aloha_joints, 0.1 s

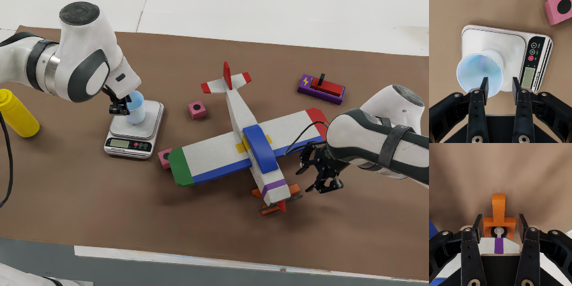R joints 19 -15 -3 -152 29 131 61, 350 -221 67, -16 35 -92, -90 -44 0, 51. L joints -18 -11 -1 -135 3 133 68, 496 289 140, 12 1 -99, -99 -8 -12, 37. Camera -4 8 856, 49 3 -87, 9 -100 2
[-0.307, -0.192, -0.017, -2.356, 0.047, 2.315, 1.194, 0.42, 0.338, -0.258, -0.054, -2.649, 0.509, 2.279, 1.065, 0.58]

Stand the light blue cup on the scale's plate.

[-0.307, -0.245, -0.018, -2.291, 0.042, 2.188, 1.201, 0.41, 0.338, -0.258, -0.054, -2.649, 0.509, 2.279, 1.065, 0.57]
